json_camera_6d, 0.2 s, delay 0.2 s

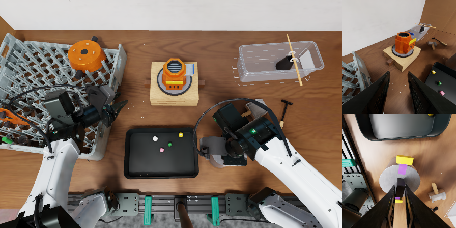R 186 126 670, 1 33 94, 4 -94 33, 18. L -163 -49 665, 69 -47 56, 68 69 -25, 34. Camera 789, 0 -33 -94
{"right": {"position": [0.186, 0.126, 0.670], "rotation": [-0.999, -0.033, 0.020, 0.038, -0.944, 0.329], "gripper": 0.018}, "left": {"position": [-0.163, -0.049, 0.665], "rotation": [0.267, -0.551, -0.791, 0.677, 0.691, -0.253], "gripper": 0.034}}

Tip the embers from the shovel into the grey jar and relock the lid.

{"right": {"position": [0.186, 0.126, 0.671], "rotation": [-1.000, -0.011, 0.018, 0.016, -0.942, 0.336], "gripper": 0.016}, "left": {"position": [-0.163, -0.049, 0.665], "rotation": [0.267, -0.552, -0.790, 0.678, 0.690, -0.253], "gripper": 0.035}}
